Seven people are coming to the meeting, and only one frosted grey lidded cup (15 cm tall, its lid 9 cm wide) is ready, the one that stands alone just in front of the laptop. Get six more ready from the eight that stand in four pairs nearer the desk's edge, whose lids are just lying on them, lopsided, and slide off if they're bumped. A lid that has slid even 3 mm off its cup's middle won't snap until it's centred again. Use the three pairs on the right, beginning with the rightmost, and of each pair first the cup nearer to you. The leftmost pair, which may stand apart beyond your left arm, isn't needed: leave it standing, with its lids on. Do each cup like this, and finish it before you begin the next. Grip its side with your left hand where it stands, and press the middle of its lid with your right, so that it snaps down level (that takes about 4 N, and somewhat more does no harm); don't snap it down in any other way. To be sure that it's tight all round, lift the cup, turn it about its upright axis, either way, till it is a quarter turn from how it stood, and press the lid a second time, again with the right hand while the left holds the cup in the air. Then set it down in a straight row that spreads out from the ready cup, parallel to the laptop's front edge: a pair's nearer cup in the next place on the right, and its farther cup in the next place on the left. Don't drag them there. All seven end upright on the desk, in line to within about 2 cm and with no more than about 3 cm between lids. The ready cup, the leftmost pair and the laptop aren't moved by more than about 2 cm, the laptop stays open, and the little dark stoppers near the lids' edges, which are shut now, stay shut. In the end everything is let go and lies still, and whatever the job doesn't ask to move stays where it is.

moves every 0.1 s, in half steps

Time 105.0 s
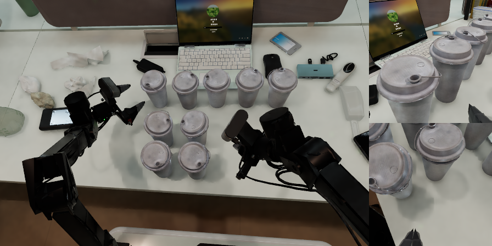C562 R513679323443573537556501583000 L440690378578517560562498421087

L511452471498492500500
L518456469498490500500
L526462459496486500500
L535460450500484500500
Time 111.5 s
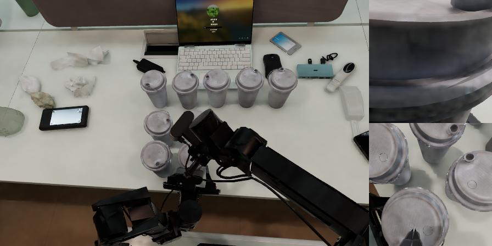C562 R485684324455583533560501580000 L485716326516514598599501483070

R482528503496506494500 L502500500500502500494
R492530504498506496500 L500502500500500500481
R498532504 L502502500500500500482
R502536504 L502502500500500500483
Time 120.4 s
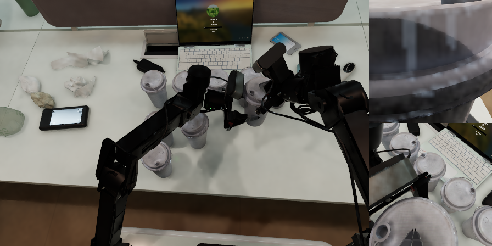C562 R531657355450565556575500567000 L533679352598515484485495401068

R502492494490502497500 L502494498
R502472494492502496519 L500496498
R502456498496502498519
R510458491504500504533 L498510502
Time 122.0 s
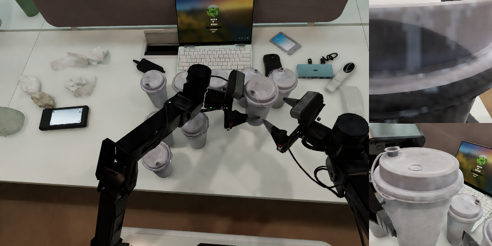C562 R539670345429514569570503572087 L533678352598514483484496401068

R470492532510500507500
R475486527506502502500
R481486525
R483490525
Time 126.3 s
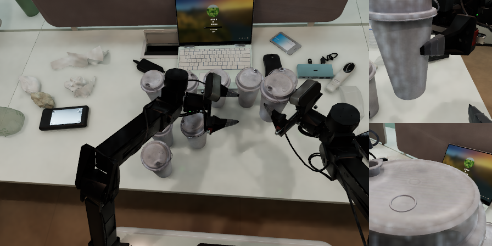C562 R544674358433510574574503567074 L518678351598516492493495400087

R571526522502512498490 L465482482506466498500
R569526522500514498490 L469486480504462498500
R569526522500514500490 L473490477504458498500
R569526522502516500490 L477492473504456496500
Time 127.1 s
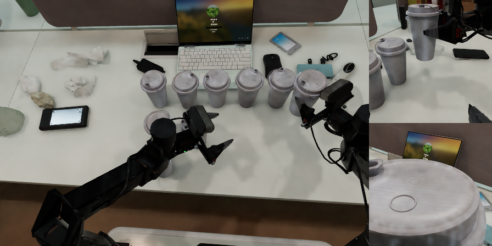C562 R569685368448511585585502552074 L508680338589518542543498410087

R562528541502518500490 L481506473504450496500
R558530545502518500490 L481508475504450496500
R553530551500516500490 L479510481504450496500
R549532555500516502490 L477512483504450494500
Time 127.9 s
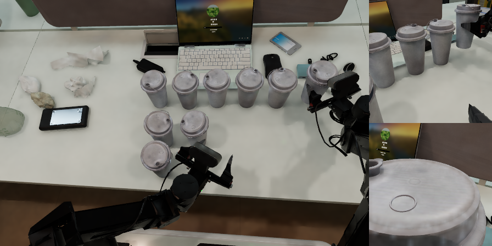C562 R584700387463511592593502537074 L502691327551518584585503448087

R505532528502506500490 L470534506502450494500
R505530512 L468536510502450494500
R506522504 L469536516504450494500
R504520502 L469534520504450492500
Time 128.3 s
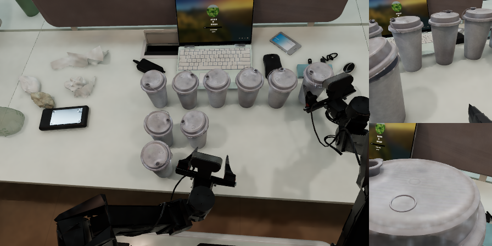C562 R584705389463511592593501537074 L498700329524517596597504475087

R504518500 L469536522504452492500
R504518500 L469536522504452494500
R504512500500502502514 L469536522504456494500
R504506498 L469536522502458496500
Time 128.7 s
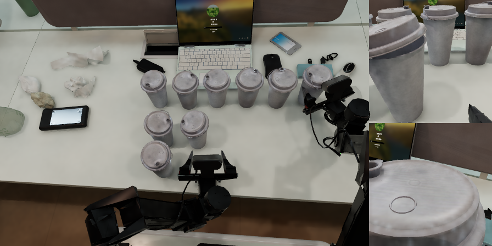C562 R584708389463510593593501537080 L494707332498515599600503501087

R504502498500502502512 L471534520502462496500
R504502498 L473532519502464498500
R507500488 L477524515502472498500
R513500475 L479520513502476500500
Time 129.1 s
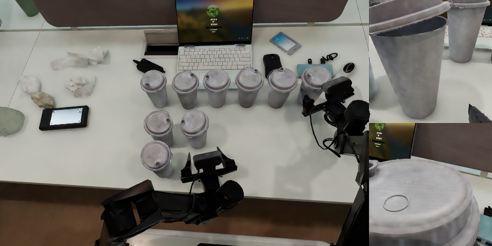C562 R584709387464511593593502536087 L491713336481515597598502519087

R518494465 L484508507502484500500
R518486463 L486502503502492500500
R514488465 L490496501504496500500
R511490475 L492494500504496498500
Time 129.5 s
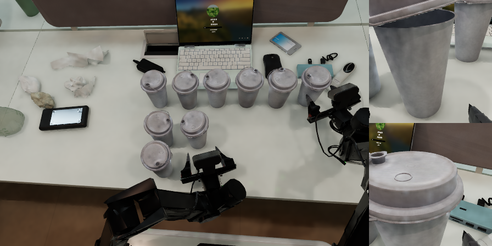C562 R587708381465511593594502535087 L490714336478515596597502522087

R509492480 L494494502504496498500
R509492481 L492496500
R509492481 L494496500
R507494484 L496498500
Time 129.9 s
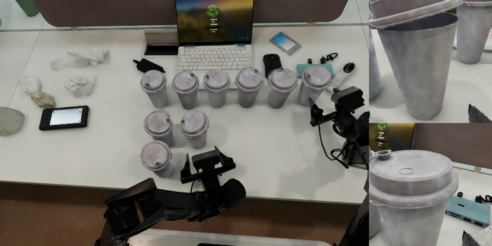C562 R589707378465511593593502535087 L489714336476514596597502524087

R505494484
R507494484
R507492488
R504494494
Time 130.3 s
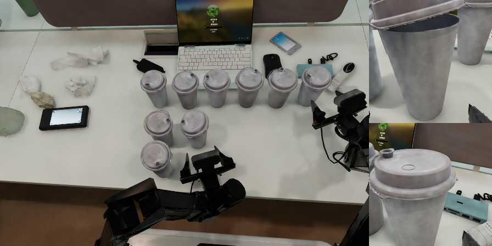C562 R589707376465510593593503535087 L489714336476514596597501524087

R502496498
R500496498
R500496498
R500496498
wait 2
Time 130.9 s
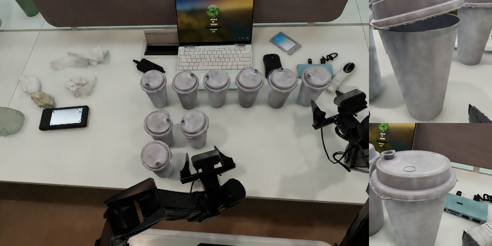C562 R589707375465510593593502535087 L489714336476514596597501524087

hold
hold
R485498489498500498482 L499502514504498502500
R471498480496498498481 L496506530508496504500
R450494473492498496470 L491506549508494504500
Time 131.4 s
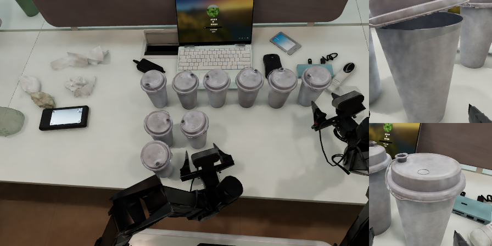C562 R586705372463511592593502537066 L488715340473511596596502527087

R438494471488496497479 L489504557508494504500
R433492474486494495470 L491502559506496502500
R435492475484494495479 L495502554504498500500
R435492477482494493469 L500500540
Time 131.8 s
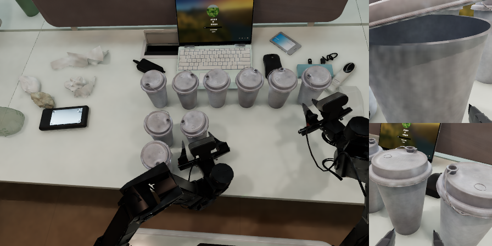C562 R573701367459519589591501541028 L484716350468507594595501532087

R433492478482492493479 L503500526
R431494480480490491477 L507500514498504500494
R431494480478488491487 L510500507498504500494
R431490484475488489500 L508502504498504500489
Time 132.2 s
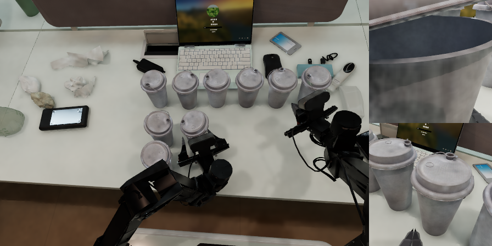C562 R559697364454530584588501548000 L484716352467507594594502533081

R431490484475488489500 L508500504500504500493
R431492484475488487500 L508500504500504500490
R431492484475486485500 L506500504500504500493
R431490484477484485500 L504502504500504500491
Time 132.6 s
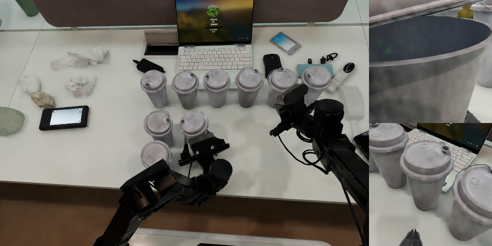C562 R546693361449543574583501556000 L485716352468507595595502532070

R431490482477484485500 L502500502500502500494
R431494482477484483500 L502502502500502500481
R431492484477484483500 L502502500500500500481
R431496484477484483500 L502502500500500500482
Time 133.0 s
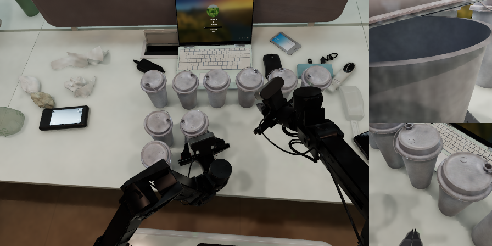C562 R532689359446556563576501565000 L485716353469507595595502531069

R431500482477484481500
R429500482477484481500
R429500484479486481500
R431502484479486481500
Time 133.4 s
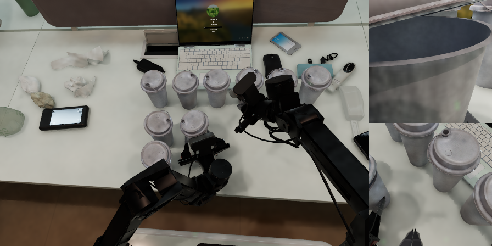C562 R517686357446567551569501572000 L485716353468507595595502531069

R431502482481486481500
R431504482481486481500
R431504482483486483500
R431508482485488483500
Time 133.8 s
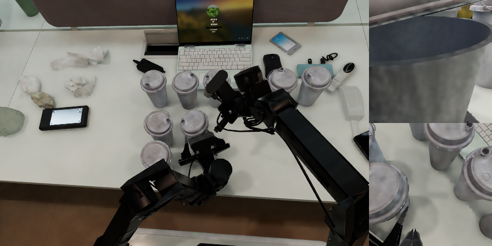C562 R503684355448576540562501579000 L485716353468507595595502532069

R431508482487490483500
R431512484487492485500
R433516484487492487500
R445524485489496489500
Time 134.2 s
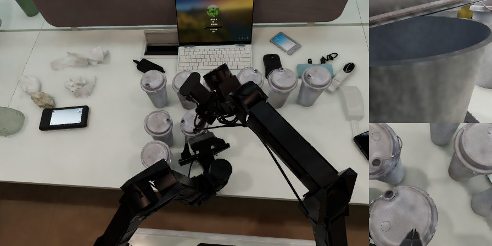C562 R489684354452581532556500583000 L485716353468507595595502532069

R453528486489496491500
R476534491494500492500
R496542494496502494500
R504542498
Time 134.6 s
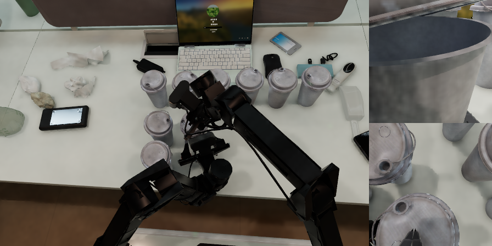C562 R484691352455584529555501584000 L485716353468507595595502532069

R502532500
R502530500
R502542498
R506538494494500496500
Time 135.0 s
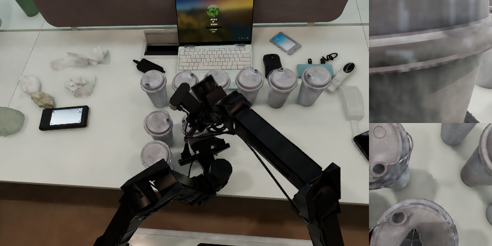C562 R483694353452582532555500584000 L485716353468507595595502532069

R508530492492502494500
R512510491492502492500
R511494489492502492500
R509484489492502492500
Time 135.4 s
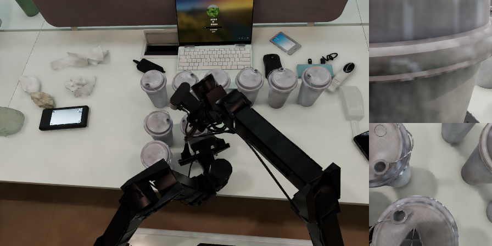C562 R484692352453583530555501584000 L485716353468507595595502532069

R506490494494500494500
R510494491496500496500
R513498489496500496500
R515494489
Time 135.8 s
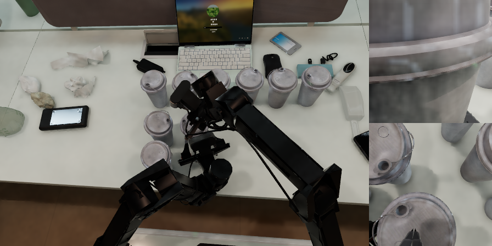C562 R485690352454584529555501583000 L485716353468507595595502532069

R513488489
R511488489
R511490489
R511488487
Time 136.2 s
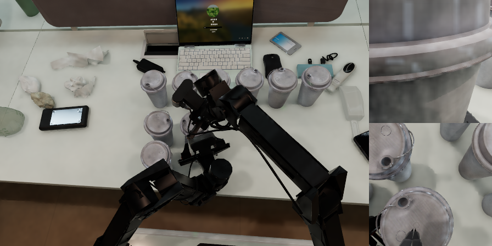C562 R487688351454584530555501583000 L485716353468507595595502532069

R509490489
R506494492
R504500494
R502500494
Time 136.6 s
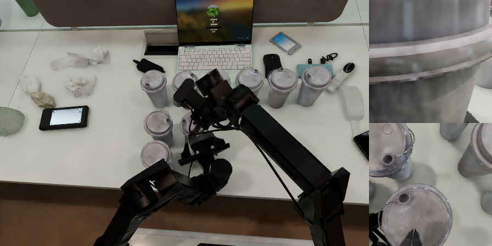C562 R487687350454584530555501583000 L485716353468507595595502532069

R502500494
R502500494
R502500496
hold
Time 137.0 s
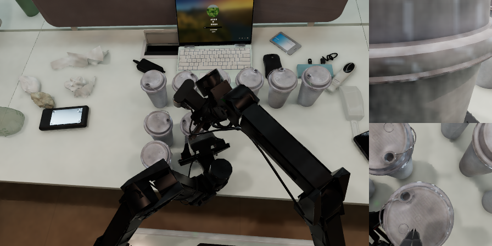C562 R488687350454584529555501583000 L485716353468507595595502532069

hold
hold
R500482500 L500488500
R500464500 L500478500
R502458500500502500500 L506466502500508500490
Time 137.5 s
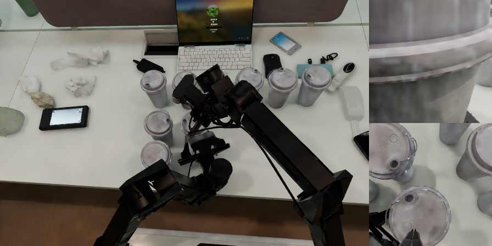C562 R487680350453583530555501584000 L485715353470508595595504530069

R504470498498502500500 L514454503502516498490
R506472498498504500500 L524446505502526494490
R508468502500506502500 L530442506502532494490
R510466501500508504500 L532440506502536496490
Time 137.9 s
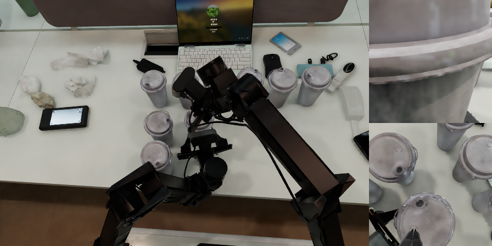C562 R488672350452582532556500583000 L490709353487510599599503512069

R512468501500510504500 L534440506502540498490
R512466501502510506500 L534440504502542496490
R514464503504510508500 L532438502502544496490
R516458503506512508500 L530436500504544496490
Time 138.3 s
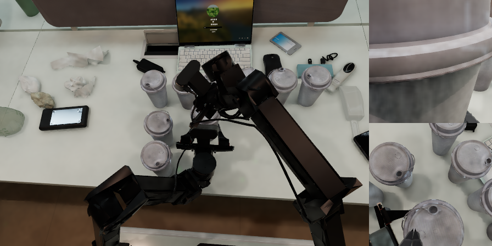C562 R491665349450579536560501580000 L496701354515512598599502485069

R516456505506512508500 L528436499504544498490
R514460505507512510500 L526436497504546498490
R516462505507512510500 L522436497504546498490
R514464507509512510500 L520436495504546498490
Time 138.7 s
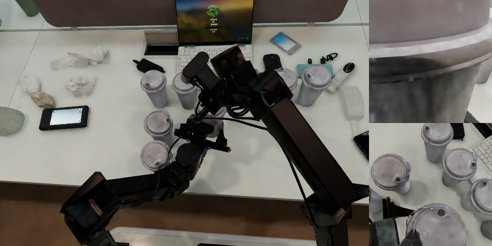C562 R494657349448574542564501577000 L500693353543514589590500457069

R514466507509512510500 L520438493504544498490
R514470507508512508500 L518440493506544496490
R515470509508512508500 L516440493506546496490
R513476509508512508500 L512440493508546496490
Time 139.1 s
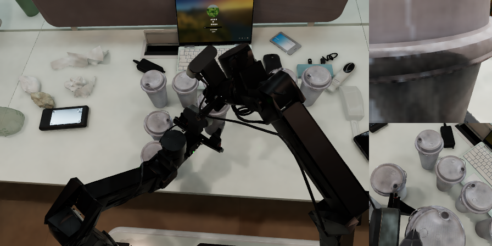C562 R496651349447570548568501573000 L502687352566516573574498433069

R513478509509512510500 L510440491508546494490
R513482509509512510500 L508446492510546493490
R511482509508510508500 L508450492510546493490
R509490510506510506500 L505454490512544493490
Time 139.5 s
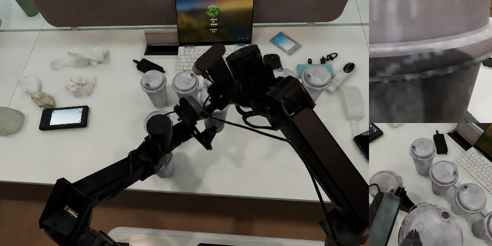C562 R499648349447565554572501570000 L503681351585513551552495415069

R509496510506510506500 L503462490510542493490
R507502510506508506500 L500468492510536493490
R505502510506506506500 L500470494510530493490
R503502510504504504500 L500474496512516495490
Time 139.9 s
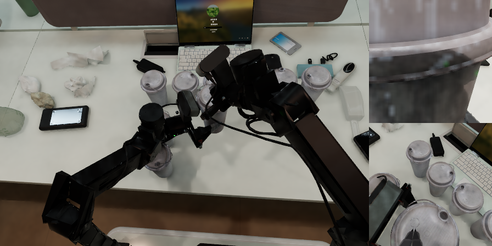C562 R500648349447563557574501568000 L503680350594511532533494406069

R501500510 L502474498512506497490
R500498508 L502476502510500497490
R498500508 L500476504510500497490
R498500508 L500474504510500495490
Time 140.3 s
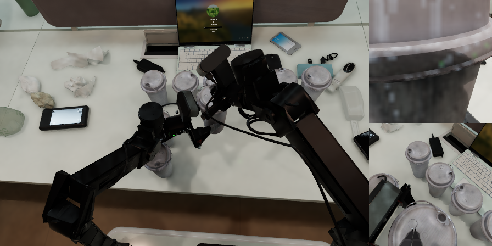C562 R500648349447562557574501568000 L503680349595511531531494405069

R498500508 L502474504510500495490
R500500506 L500478502508500498490
R500502504 L500486502506500498490
L500492500
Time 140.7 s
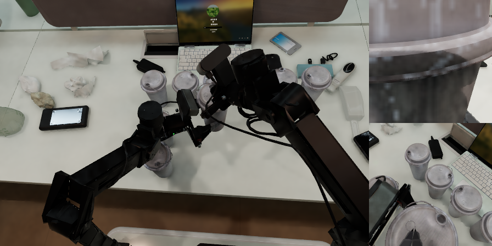C562 R500648350447562558574501567000 L503677350595509531531497405069

L500494500
hold
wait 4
R502520504
R507538510
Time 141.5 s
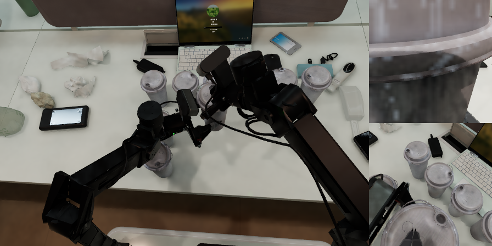C562 R500652351448563558575501567000 L503677350595508531531497405069

R506538508
R502524502
R502524496
R502532496
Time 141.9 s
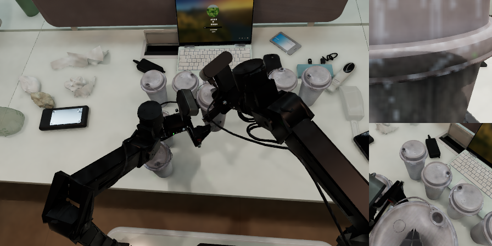C562 R500655352446559560575501566000 L503678350595509531531496405069

R502530494496500496500 L500496500
R504528492494500494500 L500492500
R506526492492500492500 L502490500
R506526492492498492500 L502492500
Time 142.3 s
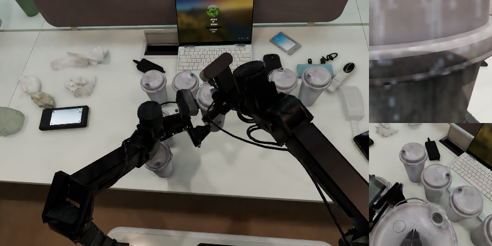C562 R500656352446557561575501566000 L502678350594509531532496405069

R506510492490498493500 L502492500
R505496490490500493500 L502494500
R505474490492500494500 L488492505502498500490
R504458494496500496500 L476494509500494502490
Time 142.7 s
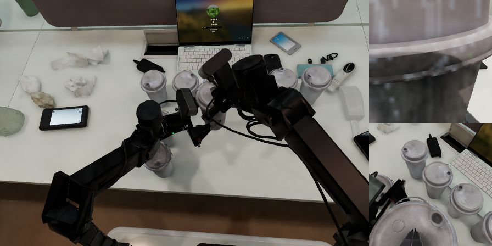C562 R500652352447561559575501566000 L502675350595506531531499405069

R508454494498500498517 L459498516496488502490
R512454491500502500517 L447504523492486502490
R517462489502502502529 L435510525488482505490
R523470489504504502519 L429512528486482505490
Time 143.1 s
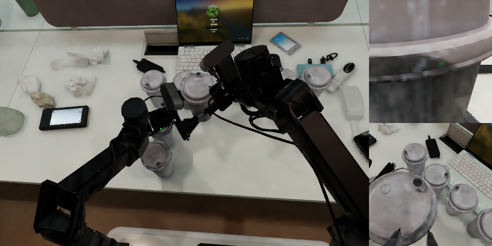C562 R502646350448562558575501566027 L492669354592503539539503408069

R518478491502504502510 L453520517486488505490
R519478489504504504519 L453524519484486505490
R525482487504504504518 L441524521484484505490
R523480489506504504510 L441522523486484505490
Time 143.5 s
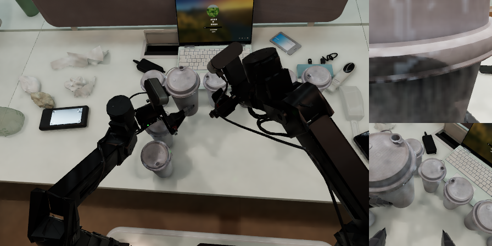C562 R507645348450563560577501564049 L482667358588504547547502412069

R522480491508504506519 L441524523486484503490
R525486489508506506518 L437524523484482503490
R525486489508506506510 L437524525486482503490
R525486489508506508518 L437526525486482503490
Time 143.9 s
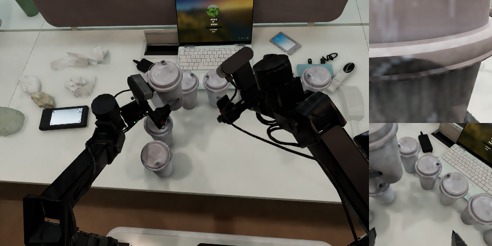C562 R511646345451561562579501561071 L471666363583504555555503416069

R529492488508506508517 L431528528484480501490
R527492489508506506510 L435528527486480501490
R529494486510506505505 L435530527486480501490
R533498486510506505500 L429532530486478501490
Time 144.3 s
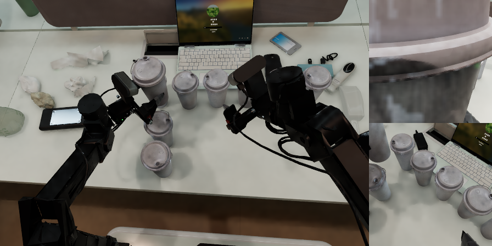C562 R517648342452559565581501558086 L459666368577504564564502423069

R529496488508506506500 L435534529486480501490
R529498488510506505500 L436540531486480499490
R533504484510508505500 L432546534486476499490
R531500486508506506500 L439542529488478499490
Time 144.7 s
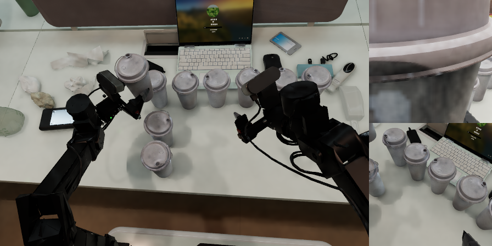C562 R523652339455557568584501555087 L448668373569504572572502431069

R531500488510506507500 L441550529488478499490
R537508484510508507500 L438560531486476497490
R527502487508506506500 L445558527486478497490
R527502487510506505500 L449560529486478497490
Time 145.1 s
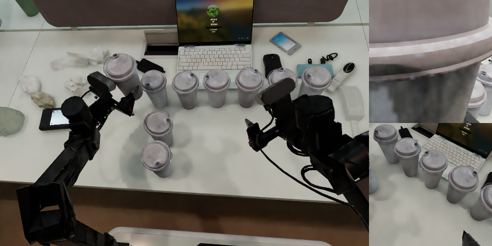C562 R530656335457555572586501551087 L438673378560504580580502440069

R535510484510506505500 L448566533488476497490
R529506488508506506500 L455564528488478497490
R525504489510504505500 L460568530488478497490
R531510484510504505500 L462574534488478499490
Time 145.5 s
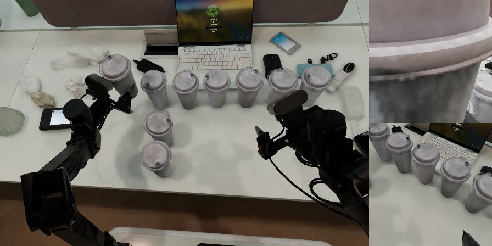C562 R537661332460553575589501547087 L432680383551504586586502449069

R525504487508504504500 L465570528488480497490
R523504489510504503500 L468570530488480497490
R529512486510504503500 L470574536490478497490
R526506491508504504500 L473570527488480497490
